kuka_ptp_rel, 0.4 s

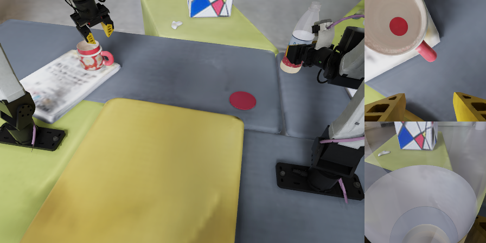R joints -10 97 32 51 -39 -8, 419 -370 139, 86 48 -18, 49 -87 -1, 66. L joints -21 96 85 -68 -1 -68, 323 278 162, 19 -5 -98, 72 -67 18, 45. Camera -353 -117 558, 66 12 -74, 18 -98 0

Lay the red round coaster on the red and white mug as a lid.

R: GRIP(25.0)
L: PTP_REL {A1 -14.47, A2 0.01, A3 -6.05, A4 12.87, A5 -3.49, A6 8.13}
L: GRIP(56.0)
